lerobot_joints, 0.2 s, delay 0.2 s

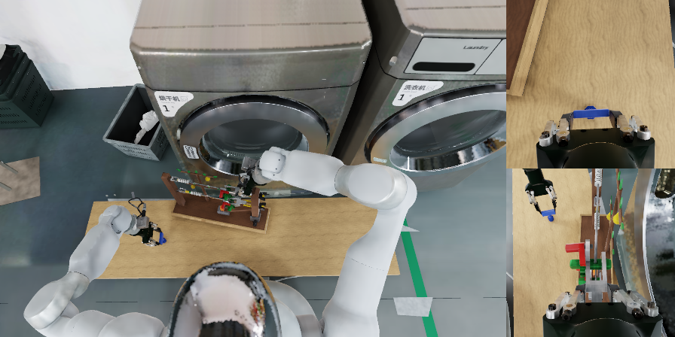R joints 60 71 -111 91 94 -21 -26, 509 31 427, 8 46 -88, 98 -19 -1, 30. L joints 32 -29 21 -73 4 2 64, 408 395 161, 1 -26 -97, -100 -3 0, 52. Camera 41 -41 1491, 47 1 -88, -3 -100 -2
{"right_j1.pos": 59.5, "right_j2.pos": 71.0, "right_j3.pos": -110.7, "right_j4.pos": 90.5, "right_j5.pos": 93.8, "right_j6.pos": -21.4, "right_j7.pos": -26.0, "right_grip.pos": 31, "left_j1.pos": 31.9, "left_j2.pos": -28.9, "left_j3.pos": 20.8, "left_j4.pos": -72.9, "left_j5.pos": 3.8, "left_j6.pos": 2.0, "left_j7.pos": 64.0, "left_grip.pos": 53}

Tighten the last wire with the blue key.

{"right_j1.pos": 59.5, "right_j2.pos": 71.0, "right_j3.pos": -110.7, "right_j4.pos": 90.5, "right_j5.pos": 93.8, "right_j6.pos": -21.4, "right_j7.pos": -26.0, "right_grip.pos": 0, "left_j1.pos": 38.2, "left_j2.pos": -22.1, "left_j3.pos": 15.9, "left_j4.pos": -82.3, "left_j5.pos": -6.7, "left_j6.pos": 4.1, "left_j7.pos": 56.2, "left_grip.pos": 11}
